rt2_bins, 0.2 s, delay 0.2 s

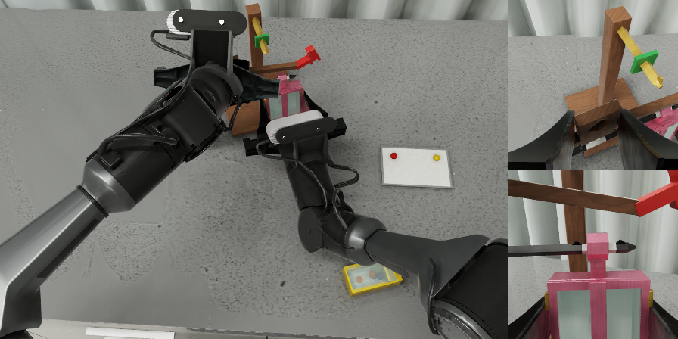R 433 1 106, 95 30 -4, 30 -95 -3, 61. L 413 79 210, 78 -6 -62, -8 -100 0, 29. Camera -1 -5 715, 46 7 -88, 6 -100 -4

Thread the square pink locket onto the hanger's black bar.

0 124 139 128 129 128 135 204 128 128 128 128 128 128 255
